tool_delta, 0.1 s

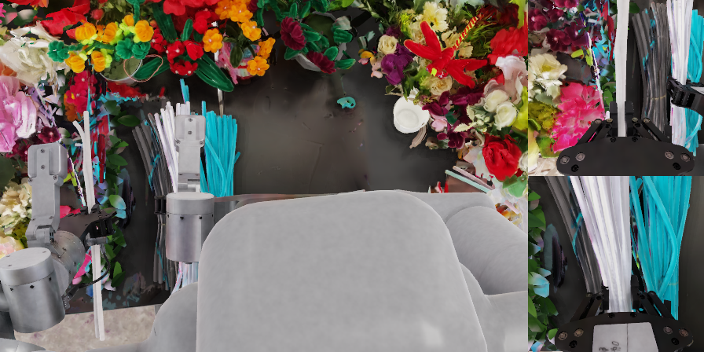R -120 1254 220, -12 94 32, 99 12 2, 21. L -241 1150 182, 5 87 49, 99 -12 10, 7. Camera 1329, 0 98 20, 100 0 0

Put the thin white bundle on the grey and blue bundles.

R499499500500500500512 L500500500500500500493
